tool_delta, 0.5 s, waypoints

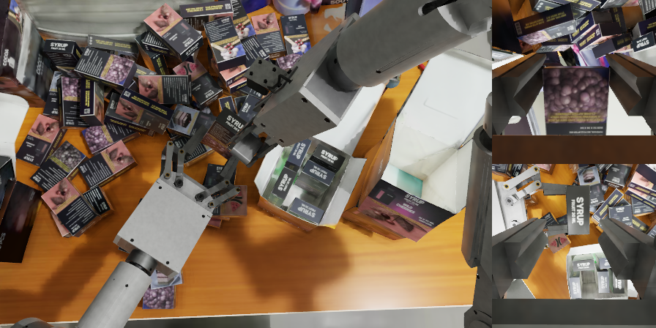R 18 457 180, -33 94 12, 55 8 83, 47. L -30 577 195, 42 33 85, -82 -26 51, 51. Camera 728, 2 96 28, 100 -2 0

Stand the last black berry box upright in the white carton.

R500500500500500500502 L499491497504496511493
